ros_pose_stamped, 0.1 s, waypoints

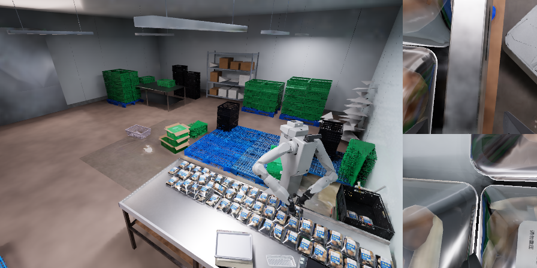R 464 -308 53, 15 37 -92, 71 -69 -16, 0. L 329 -160 26, -18 -41 -89, -72 68 -16, 53. Base. Camera 1564 -1603 1727, -86 23 -45, 25 97 0
right_pose: {position: {x: 0.4637, y: -0.3082, z: 0.0533}, orientation: {x: -0.907, y: -0.369, z: -0.144, w: 0.146}}
right_gripper: {position: 0.0000}
left_pose: {position: {x: 0.3285, y: -0.1601, z: 0.0264}, orientation: {x: 0.370, y: -0.900, z: 0.159, w: 0.166}}
left_gripper: {position: 0.0528}
base: {forward: 0.0000, left: 0.0000, turn_left: 0.000}

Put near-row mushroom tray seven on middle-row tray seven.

right_pose: {position: {x: 0.4581, y: -0.3177, z: 0.0801}, orientation: {x: -0.904, y: -0.371, z: -0.142, w: 0.160}}
left_pose: {position: {x: 0.3235, y: -0.1683, z: 0.0606}, orientation: {x: 0.364, y: -0.902, z: 0.162, w: 0.165}}
left_gripper: {position: 0.0543}
base: {forward: 0.0001, left: 0.0001, turn_left: 0.000}
